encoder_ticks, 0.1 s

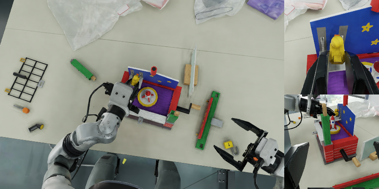R joints -57 -105 98 3 108 -47 77, 233 -220 193, 44 89 -13, 90 -44 -1, 82. L joints -35 26 -20 -35 -62 57 51, 343 45 132, 90 -25 -34, -27 -96 1, 17. Camera 141 -16 837, 24 4 -97, 17 -98 0
1400,849,3162,2085,3279,1518,2928,82,1644,2342,1822,1651,1346,2694,2629,17

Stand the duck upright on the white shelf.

1400,849,3162,2085,3279,1518,2928,82,1664,2348,1801,1655,1385,2666,2610,0
